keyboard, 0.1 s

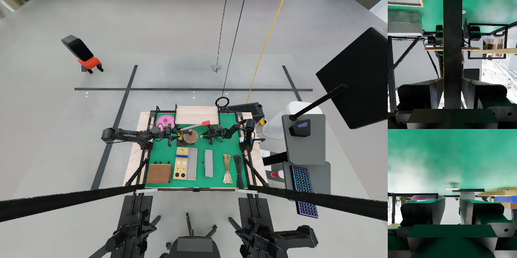R 88 991 372, -91 42 2, -2 0 -100, 23. L -124 833 322, 98 19 9, -9 0 100, 25. Camera 1024, 0 91 41, 100 0 0

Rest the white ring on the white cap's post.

R> z3 L> x13
